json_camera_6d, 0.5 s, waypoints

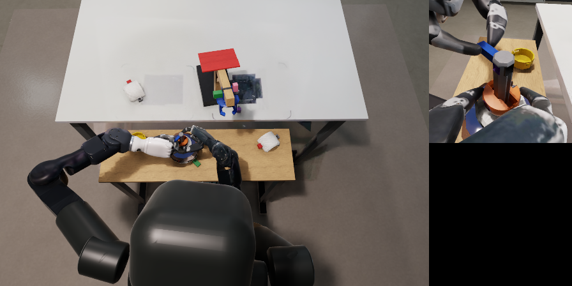R -131 -8 1124, -87 27 41, -12 -93 36, 45, tips -1 83 170, 6 146 175, -6 102 117, -26 105 118, -44 107 116. L -143 -12 1068, 60 -39 70, 72 65 -25, 7, tips -6 89 179, -5 123 181, 9 98 122, 27 101 123, 45 104 119. Camera 1085, 0 -37 -93
{"right": {"position": [-0.131, -0.008, 1.124], "rotation": [-0.481, -0.262, -0.836, -0.118, -0.926, 0.358], "gripper": 0.045, "thumb": [-0.001, 0.083, 0.170], "index": [0.006, 0.146, 0.175], "middle": [-0.006, 0.102, 0.117], "ring": [-0.026, 0.105, 0.118], "little": [-0.044, 0.107, 0.116]}, "left": {"position": [-0.143, -0.012, 1.068], "rotation": [0.353, -0.651, -0.672, 0.719, 0.648, -0.250], "gripper": 0.007, "thumb": [-0.006, 0.089, 0.179], "index": [-0.005, 0.123, 0.181], "middle": [0.009, 0.098, 0.122], "ring": [0.027, 0.101, 0.123], "little": [0.045, 0.104, 0.119]}}

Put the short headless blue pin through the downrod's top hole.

{"right": {"position": [-0.131, -0.007, 1.124], "rotation": [-0.482, -0.264, -0.835, -0.121, -0.924, 0.362], "gripper": 0.037, "thumb": [-0.001, 0.083, 0.170], "index": [0.006, 0.146, 0.175], "middle": [-0.006, 0.102, 0.117], "ring": [-0.026, 0.105, 0.118], "little": [-0.044, 0.107, 0.116]}, "left": {"position": [-0.137, -0.018, 1.070], "rotation": [0.352, -0.652, -0.672, 0.721, 0.646, -0.249], "gripper": 0.000, "thumb": [-0.006, 0.089, 0.179], "index": [-0.005, 0.123, 0.181], "middle": [0.009, 0.098, 0.122], "ring": [0.027, 0.101, 0.123], "little": [0.045, 0.104, 0.119]}}
